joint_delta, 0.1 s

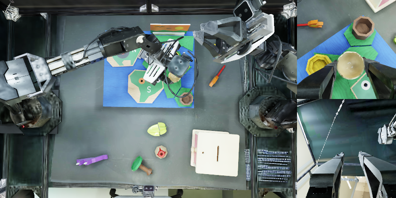R joints -43 -30 39 -47 -41 154, 166 -113 454, 19 93 31, -17 34 -92, 22. L joints 24 28 -19 -38 62 69, 124 -89 164, -37 -53 -76, -83 55 2, 37. Camera 6 -14 861, 5 2 -100, 0 -100 -2

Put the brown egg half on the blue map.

R500498492502498497499 L516524454492479470486
